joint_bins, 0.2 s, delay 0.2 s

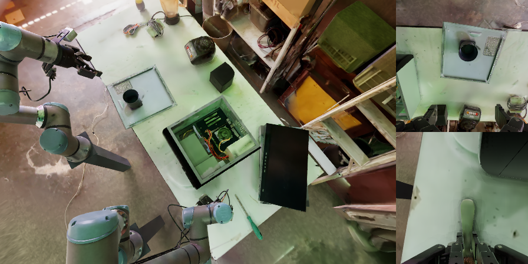R joints 63 -75 124 -130 -90 56, 441 -386 23, -13 5 -99, 98 14 -12, 17. L joints 73 -126 111 -102 -81 -16, 375 372 440, 49 1 -87, -3 100 -1, 87. Camera 449 -277 1158, 16 23 -96, 83 -56 0

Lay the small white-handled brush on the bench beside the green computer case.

128 128 128 128 128 128 9 128 128 128 128 128 128 254
